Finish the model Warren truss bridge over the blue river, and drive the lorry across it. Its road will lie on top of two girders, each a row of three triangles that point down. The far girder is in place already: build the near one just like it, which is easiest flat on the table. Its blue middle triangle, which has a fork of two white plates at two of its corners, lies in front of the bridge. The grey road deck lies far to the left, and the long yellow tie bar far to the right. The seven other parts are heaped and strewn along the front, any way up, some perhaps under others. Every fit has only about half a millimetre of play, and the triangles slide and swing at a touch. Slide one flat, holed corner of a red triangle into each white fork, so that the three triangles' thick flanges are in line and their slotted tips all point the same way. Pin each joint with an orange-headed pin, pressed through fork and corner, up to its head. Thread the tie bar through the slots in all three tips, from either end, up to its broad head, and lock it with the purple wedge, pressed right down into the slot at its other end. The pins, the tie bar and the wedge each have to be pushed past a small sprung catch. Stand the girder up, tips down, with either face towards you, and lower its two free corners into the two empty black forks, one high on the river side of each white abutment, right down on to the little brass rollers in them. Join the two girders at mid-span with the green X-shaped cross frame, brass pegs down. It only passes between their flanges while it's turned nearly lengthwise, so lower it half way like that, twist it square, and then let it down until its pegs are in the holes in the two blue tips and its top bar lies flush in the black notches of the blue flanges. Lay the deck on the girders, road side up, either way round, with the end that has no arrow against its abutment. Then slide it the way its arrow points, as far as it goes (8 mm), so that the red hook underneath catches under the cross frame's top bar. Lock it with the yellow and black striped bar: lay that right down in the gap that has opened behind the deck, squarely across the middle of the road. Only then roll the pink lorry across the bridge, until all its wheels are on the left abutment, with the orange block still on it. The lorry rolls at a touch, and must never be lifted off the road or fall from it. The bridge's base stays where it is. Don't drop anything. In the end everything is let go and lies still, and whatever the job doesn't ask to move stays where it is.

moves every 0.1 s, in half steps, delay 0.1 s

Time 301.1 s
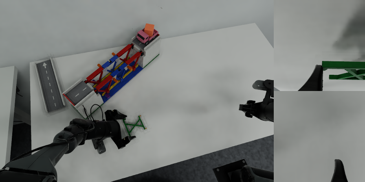C565 R601655307507591541599500483044 L494676295561575525461501592083

L504398517534520504490
L511396540540524506490
L515396555544528507490
L518394562545530509490
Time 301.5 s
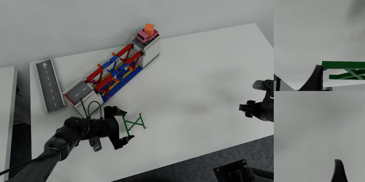C565 R601655307507591541599500483044 L494665296561573529471487595083

L519404558542532512490
L516412553539534516490
L514420551539534518490
L513426548536532519490
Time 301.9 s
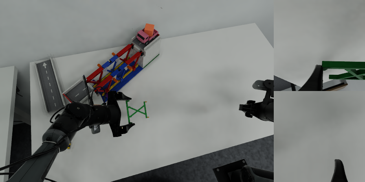C565 R601655307507591541599500483044 L496654304561572533489466593083

L508434549535532523490
L506438551533530525490
L504440552533530527490
L501440554534528529490
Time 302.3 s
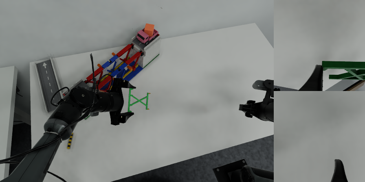C565 R601655307507591541599500483044 L497647312557574535511451587083

L498442557534526531490
L498442559534524531490
L493440560534522531490
L491440562534520531490
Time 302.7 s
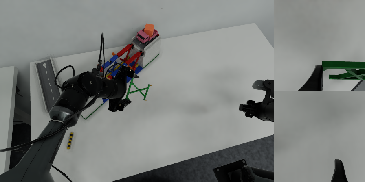C565 R601655307507591541599500483044 L497642320550578538533442575083

L488438565533518533490
L488438567535518535490
L484438566534516537490
L482438566534514537490
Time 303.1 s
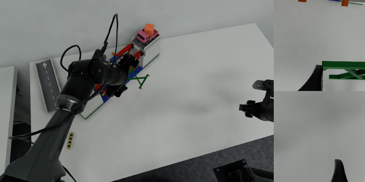C565 R601655307507591541599500483044 L496637331539580545552440561083

L478438565534510537490
L476438564534508539490
L474440562532506539490
L471440559531506541490
